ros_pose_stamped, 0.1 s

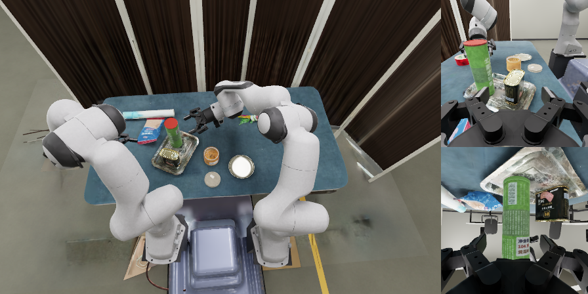R 504 181 134, -34 89 -31, -93 -36 0, 85. L 338 417 162, 7 -95 -31, -100 -7 0, 85. Camera -185 11 1161, 48 -1 -88, 3 -100 2
right_pose: {position: {x: 0.5039, y: 0.1806, z: 0.1343}, orientation: {x: -0.667, y: 0.456, z: 0.485, w: 0.334}}
right_gripper: {position: 0.0849}
left_pose: {position: {x: 0.3376, y: 0.4166, z: 0.1619}, orientation: {x: 0.593, y: -0.551, z: 0.429, w: 0.402}}
left_gripper: {position: 0.0849}

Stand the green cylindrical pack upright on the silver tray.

right_pose: {position: {x: 0.5015, y: 0.1644, z: 0.1463}, orientation: {x: -0.668, y: 0.456, z: 0.486, w: 0.331}}
right_gripper: {position: 0.0850}
left_pose: {position: {x: 0.3375, y: 0.4166, z: 0.1619}, orientation: {x: 0.592, y: -0.551, z: 0.429, w: 0.402}}
left_gripper: {position: 0.0850}
